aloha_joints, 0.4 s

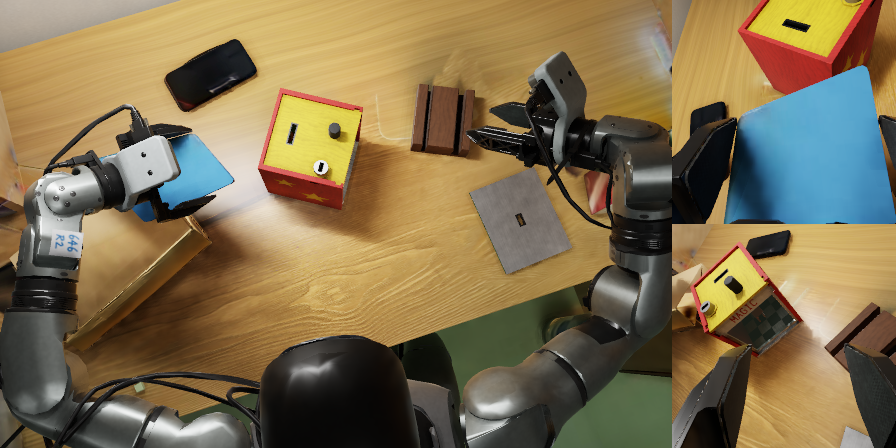R joints -52 -69 1 16 51 75 60, 332 -209 206, 49 69 -52, 53 -72 -45, 49. L joints -82 78 -69 19 -54 -2 -65, 344 148 172, 27 -76 -59, -96 -19 -21, 79. Camera 97 10 942, 19 -3 -98, -15 -99 0
[-1.431, 1.362, -1.201, 0.328, -0.948, -0.029, -1.128, 0.97, -0.911, -1.200, 0.010, 0.282, 0.893, 1.303, 1.051, 0.60]

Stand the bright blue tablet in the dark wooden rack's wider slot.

[-1.455, 1.329, -1.186, 0.300, -0.922, -0.059, -1.081, 0.48, -1.009, -1.133, 0.064, 0.325, 0.893, 1.311, 1.066, 0.59]
